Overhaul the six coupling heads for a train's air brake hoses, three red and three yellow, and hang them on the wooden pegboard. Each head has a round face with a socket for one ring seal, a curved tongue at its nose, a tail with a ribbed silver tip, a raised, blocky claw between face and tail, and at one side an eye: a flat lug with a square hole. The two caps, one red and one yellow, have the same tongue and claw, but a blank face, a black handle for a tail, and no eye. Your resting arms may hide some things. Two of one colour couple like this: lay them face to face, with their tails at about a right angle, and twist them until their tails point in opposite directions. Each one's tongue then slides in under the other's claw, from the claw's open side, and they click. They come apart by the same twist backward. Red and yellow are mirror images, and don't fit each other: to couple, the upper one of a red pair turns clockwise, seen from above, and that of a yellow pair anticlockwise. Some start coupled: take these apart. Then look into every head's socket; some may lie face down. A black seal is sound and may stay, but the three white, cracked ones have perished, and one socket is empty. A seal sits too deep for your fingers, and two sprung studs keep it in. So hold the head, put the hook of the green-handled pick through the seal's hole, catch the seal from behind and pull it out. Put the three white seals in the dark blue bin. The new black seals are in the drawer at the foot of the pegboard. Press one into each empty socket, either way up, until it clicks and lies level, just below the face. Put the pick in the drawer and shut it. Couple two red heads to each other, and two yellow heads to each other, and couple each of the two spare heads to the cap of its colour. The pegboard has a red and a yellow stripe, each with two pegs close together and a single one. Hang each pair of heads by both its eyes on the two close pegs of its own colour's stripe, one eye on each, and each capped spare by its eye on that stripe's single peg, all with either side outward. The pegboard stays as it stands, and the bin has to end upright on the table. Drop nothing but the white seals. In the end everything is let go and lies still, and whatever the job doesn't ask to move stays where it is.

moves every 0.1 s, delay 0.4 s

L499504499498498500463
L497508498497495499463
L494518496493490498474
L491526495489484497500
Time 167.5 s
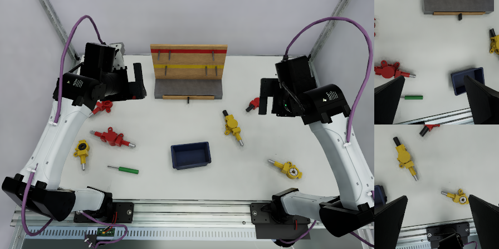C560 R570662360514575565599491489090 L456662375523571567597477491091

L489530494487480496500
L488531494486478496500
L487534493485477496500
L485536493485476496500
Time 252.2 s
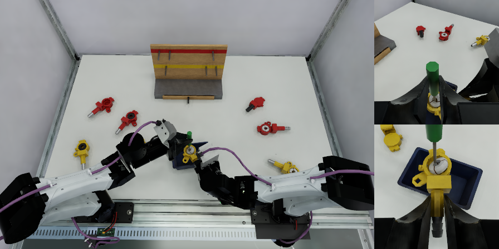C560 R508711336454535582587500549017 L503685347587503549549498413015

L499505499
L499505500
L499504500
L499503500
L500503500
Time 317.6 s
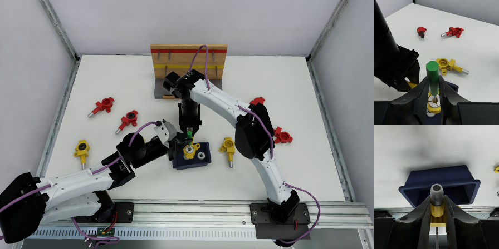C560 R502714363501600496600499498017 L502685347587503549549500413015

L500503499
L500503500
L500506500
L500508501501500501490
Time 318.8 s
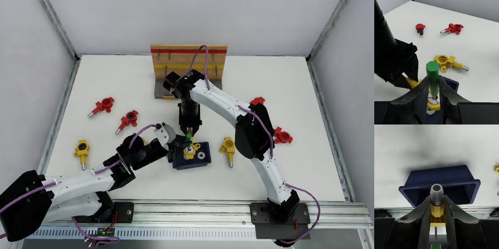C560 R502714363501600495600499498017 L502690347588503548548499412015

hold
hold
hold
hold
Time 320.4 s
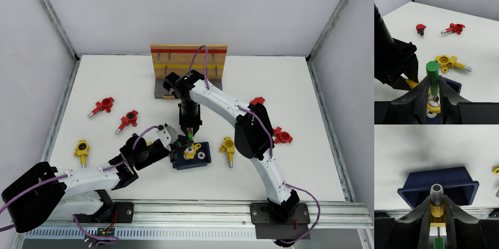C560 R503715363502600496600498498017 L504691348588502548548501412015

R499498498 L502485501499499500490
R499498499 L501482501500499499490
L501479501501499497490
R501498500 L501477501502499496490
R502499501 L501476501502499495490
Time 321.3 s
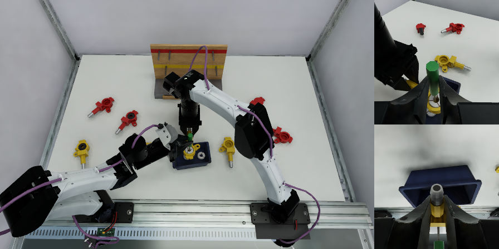C560 R502715362500600494600499498017 L503690347588503548548501412015

R502499502 L498458500506499489490
R502499502 L496455498506500488490
R501499502 L496455497506500487490
L497462498504500489490
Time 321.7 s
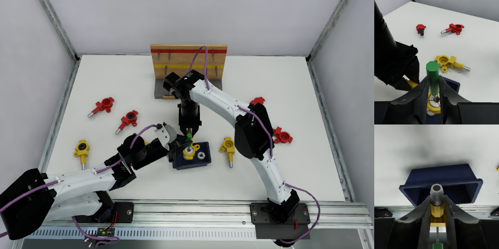C560 R502714362500600494600500498017 L502688347588502548548501412015

L498469500503500491490
L499477501501500493490
L500480501501500494490
L501482500500500495490
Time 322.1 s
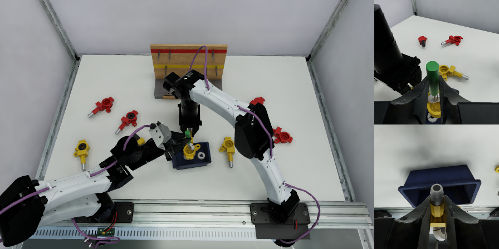C560 R502715362501600495600499498017 L501680346587491548548502412015

L501482500500500495490
L501483500500500495490
L501483500500500495490
L501484500501500496490
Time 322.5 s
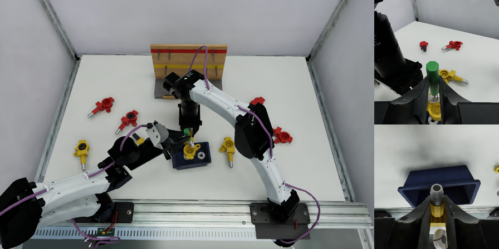C560 R502715362501600495600498498017 L500678346587490548549502413015

L501488500
L500494500
hold
L500502501
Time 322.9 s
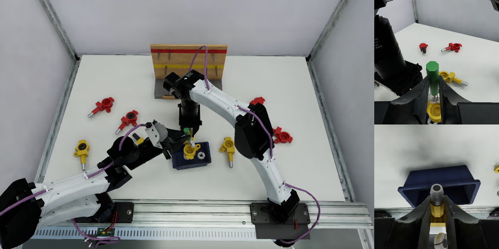C560 R502715362501600495600498498017 L501676346587488548549501413015

L500502500
L500502500
hold
L500502500
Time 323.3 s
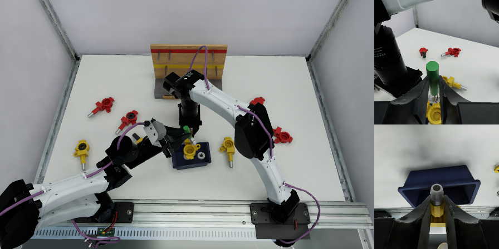C560 R502714363501600495600499498017 L501673346587485548548501413015

L500502500
L500502500
L500502500
L500502500
R507500495
R513500491
R526500485500498500490
R534502482500496500490
R537504495500490500490
R537505510501484500490
R538507519501479500490
R544511517500476499490
R543511510499477498490
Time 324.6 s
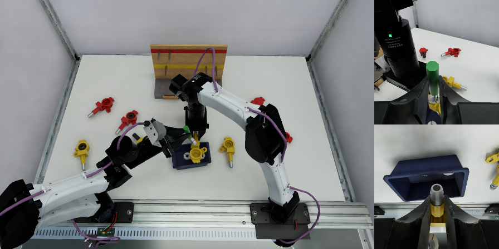C560 R511711357501600495600499500017 L501673346587485548548501413015

R545509505499478498490 L500504500
R546508502499478499490 L500507500
R550509499499478499490 L500510500
R538510499499483498490 L500509500
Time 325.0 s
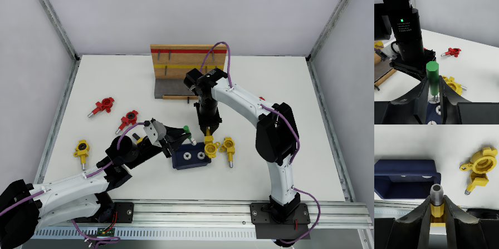C560 R520710362499600497599501514017 L501673346587485548548501413015

R537511497499484498490 L499514499499500501490
R538513495499484499490 L498518498
R546515491499482499490 L498523497
R538513493499486499490 L499520498
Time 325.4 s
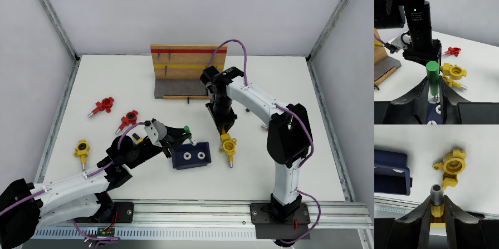C560 R536709363499600498595501532017 L501675346587486548548501413015

R537512493499486499490 L499517498500500500490
R536514491499484499490 L498513498
R543517485498483498490 L497517498501500499490
R536515488498486498490 L497515497
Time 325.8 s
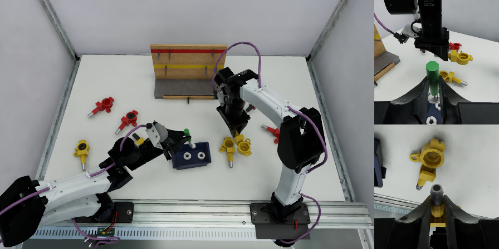C560 R547710361499600498590501543017 L501681346587490548548500413015

R535515487499486499490 L499514498500500501490
R535517485499484499490 L501512499500500502490
R541520479497483499490 L502517500499500504490
R534517484497486499490 L502517500499500504490
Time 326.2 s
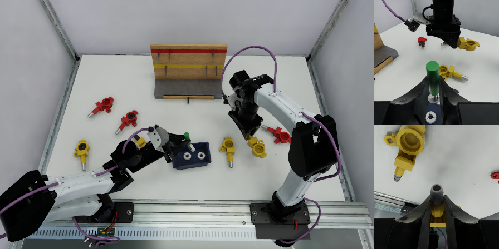C560 R558710358499600499585501553017 L501687346587492548548500413015

R531517483498484499490 L503517500498500506490
R530520479498482499490 L504516500498500507490
R535523471497480499490 L506519501496500509490
R535524467497478499490 L510523504494500513490
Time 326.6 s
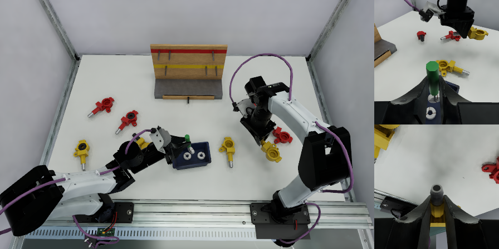C560 R569712353499600500578500562017 L501691346587496548548499413015

R531527466498475499490 L512522506492500516490
R521525474497479499490 L510517505493500514490
R513529482497483499490 L510519504492500517490
R507534490497487499490 L510525504490500521490
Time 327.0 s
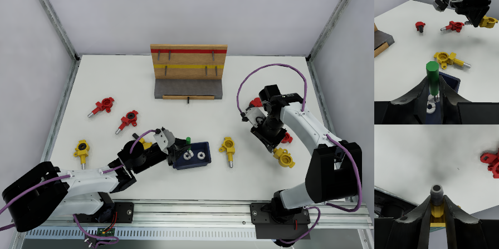C560 R578715346499600502569499573017 L502696347587504548548499413015

R505540492496491500490 L513528505488500524490
R504540494496494500490 L512528505487500525490
R503533498497496500490 L507528502488500522490
R501531498497497500490 L502526499490500519490
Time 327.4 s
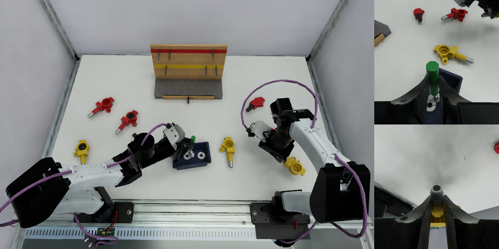C560 R583720339499600503556498583017 L506699349586519548549499413015

R501526496496498500490 L498521496494501513490
R501523494496499500490 L497514495497501509490
R501519493495499500490 L498508496499501505490
R501517492495499500490 L500504497500501503490
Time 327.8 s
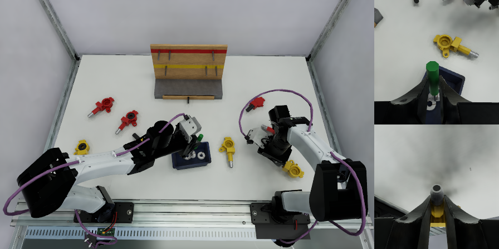C560 R584727339499600503552498585017 L511703352580539545549499413015

R501516490494499500539 L502492498
R501516490493499500539 L502483499
R502516489493499499534 L502470499
R501514490494499500500 L501460499
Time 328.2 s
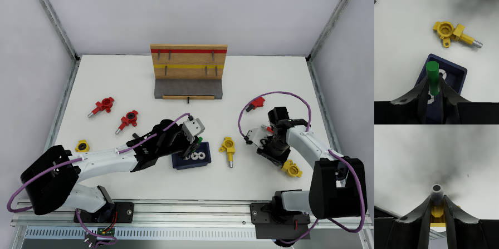C560 R584728340499600505552496585017 L510707351578546543549499413015

R501508494497500500500 L499459498
R501502499 L498464497
R500490501 L496482496
R500482500 L496495495499500503490
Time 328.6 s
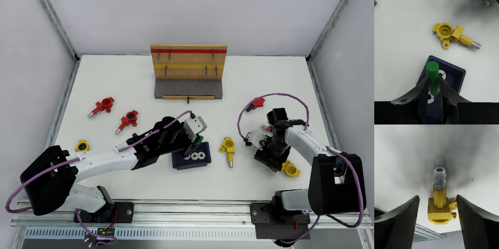C560 R584731339499600501551499586055 L511702352577547543549500413015

R499476500 L496501495
R499476502 L498499496
R499476503 L499496498
R499478501 L500495499
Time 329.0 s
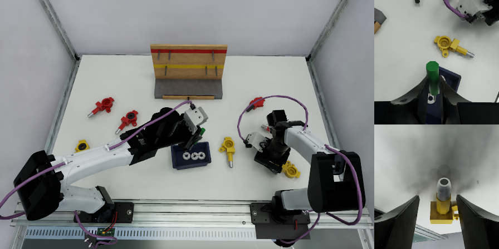C560 R584732337499600499551501586055 L511692352578546543549500413015

R499478502 L500494499
R499479502 L501494499
R499480502 L501495500
R500480502 L501497500
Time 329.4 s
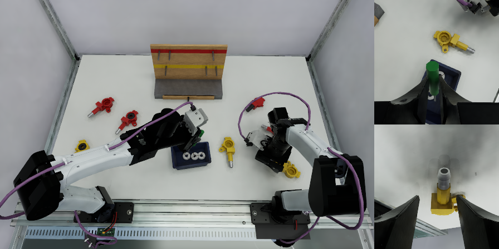C560 R584728337499600499551501586055 L510693351576548543549500413015

R499480502
R499482503
R499485502
R499488502
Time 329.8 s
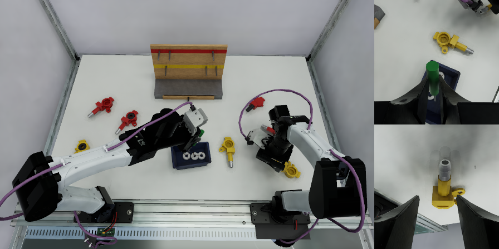C560 R584724337499600498551502586055 L510692351577547543549500413015

R499489503
R499489504
R499489504
R499491504
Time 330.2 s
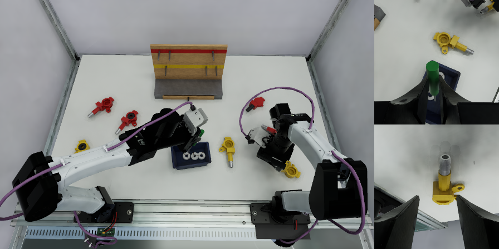C560 R584723337500600498551502586055 L510692351577547543549500413015

R500494501
hold
hold
hold
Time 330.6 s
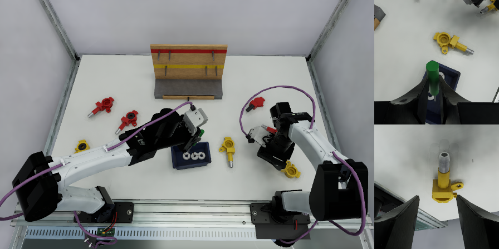C560 R584720338499600500551501586055 L510692351577547543549500413015

hold
hold
R493499507502502501486 L491500504500497500490
R486497513504504502486 L482500508500494500490
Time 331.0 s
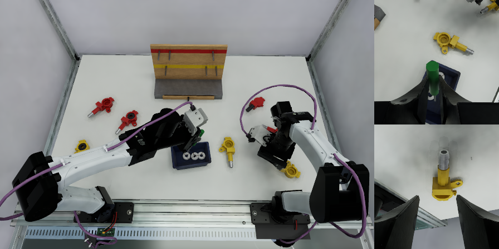C560 R584720337499600499551501586055 L510692351577547543549500413015

R476495522507508503490 L468500514499490500490
R469495528508511505500 L457505517499486501490
R464497533509513506500 L448513520497483503490
R472500525507512505500 L460518512496487504490
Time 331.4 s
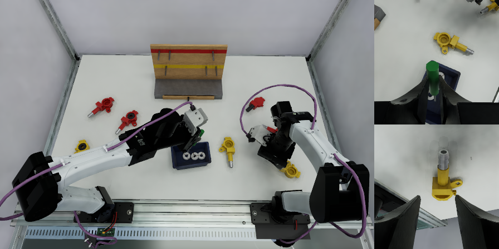C560 R584719338499600501552500585042 L510691351577546544549501413015

R470500526508513506500 L461519512495487504490
R468499527508514507500 L459519512495486503490
R462497533510514507500 L451519516494483503490
R468498530509512507500 L458517512494486502490
